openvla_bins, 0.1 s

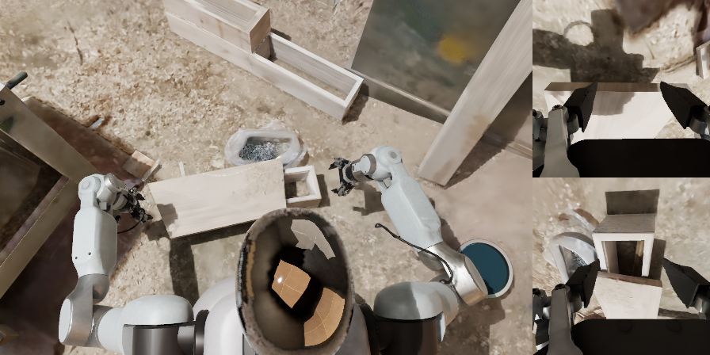R 219 7 1404, -33 15 93, 9 99 -13, 71. L -408 108 1433, 21 23 95, -43 -85 30, 71. Camera 1552, 1 -34 -94

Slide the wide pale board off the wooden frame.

128 128 128 128 128 128 194 129 128 134 128 128 128 194
